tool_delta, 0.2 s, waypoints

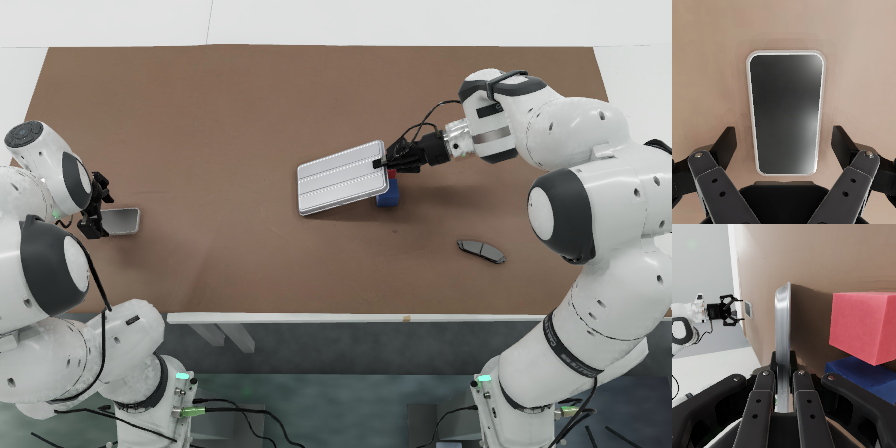R 93 992 621, -91 40 -7, 40 92 3, 12. L -558 1064 518, 0 100 -1, -6 1 100, 88. Camera 1092, -1 90 43, 100 1 0

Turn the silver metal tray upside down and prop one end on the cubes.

R502508503505501501488 L500500501500500500500
